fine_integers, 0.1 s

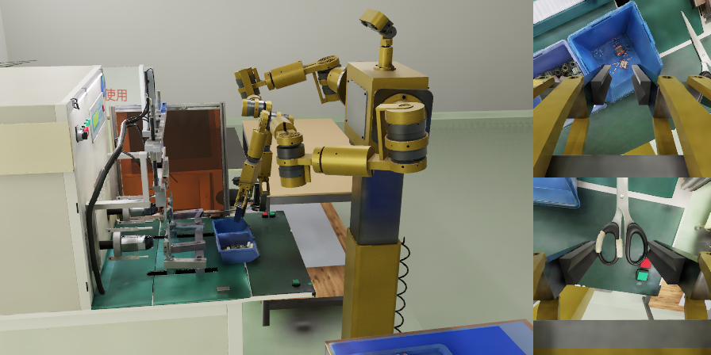R 333 -218 71, 9 2 -100, 19 -98 0, 65. L 416 -66 102, 21 -17 -96, -39 -92 7, 28. Camera 513 1776 917, -10 -93 -34, -99 10 0
33255,-21784,7113,-31162,-2942,-1421,6537,41608,-6570,10153,29365,-5913,3679,2772

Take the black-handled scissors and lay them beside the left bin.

32858,-19368,8629,-31011,-4027,-1420,5378,41209,-5778,11902,29832,-3905,2902,2892
